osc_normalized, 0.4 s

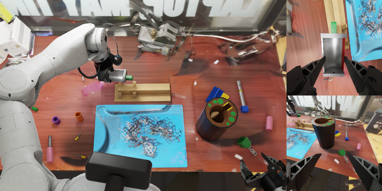R 253 -412 174, 74 29 -61, 39 -92 2, 82. L 524 174 116, 1 -14 -99, -100 -5 -1, 59. Camera 0 -62 1121, 41 7 -91, 17 -98 0

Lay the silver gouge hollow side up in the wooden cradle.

[0.000, 0.000, 0.000, 0.000, 0.000, 0.000, -1.00, 0.004, -0.033, 0.011, 0.010, -0.006, 0.011, 0.55]
